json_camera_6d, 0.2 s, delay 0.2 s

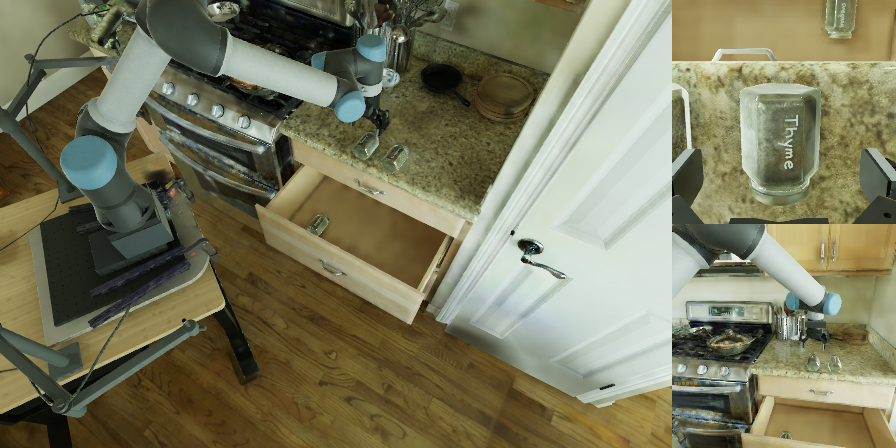R 94 -304 1257, 1 54 84, -85 -44 29, 85. Camera 1017, -1 -53 -84
{"arm": {"position": [0.094, -0.304, 1.257], "rotation": [-0.528, 0.720, -0.451, -0.849, -0.442, 0.288], "gripper": 0.085}}

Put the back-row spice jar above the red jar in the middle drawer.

{"arm": {"position": [0.101, -0.311, 1.260], "rotation": [-0.529, 0.718, -0.453, -0.849, -0.444, 0.287], "gripper": 0.085}}
